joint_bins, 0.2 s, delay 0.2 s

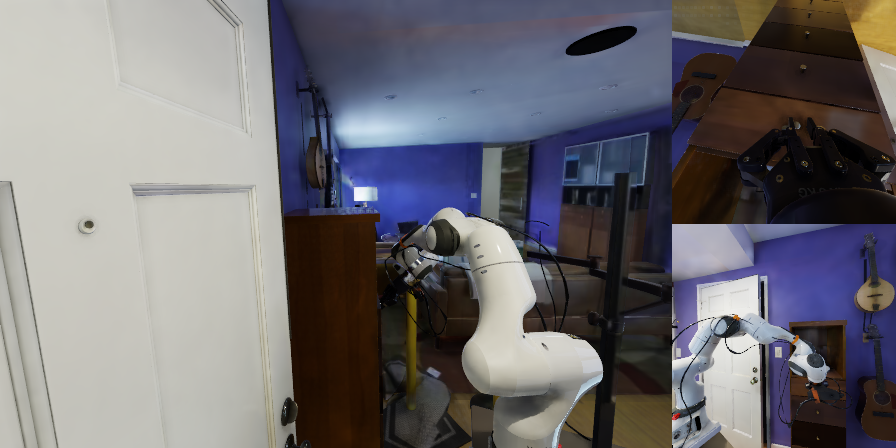R joints -62 34 3 -96 55 130 -123, 562 466 -449, -14 66 -74, -91 -39 -17, 27. Camera -611 124 108, 89 43 -14, 43 -90 -4

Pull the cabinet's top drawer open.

128 128 128 129 126 126 129 0
